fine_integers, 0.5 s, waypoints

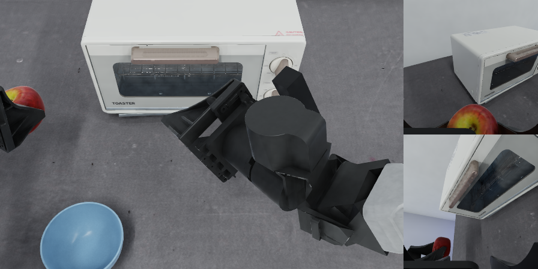R 291 34 166, 82 50 -29, -3 -47 -88, 61. L 361 277 153, 81 -53 -25, -54 -84 1, 65. Camera -26 17 594, 59 -3 -81, -4 -100 0
29099,3358,16608,-18936,6073,-9608,6064,36077,27680,15344,21477,-6225,16607,6532

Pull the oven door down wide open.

36713,-1556,19366,-14167,11505,-9637,6049,36075,27679,15332,21552,-6235,16548,5584
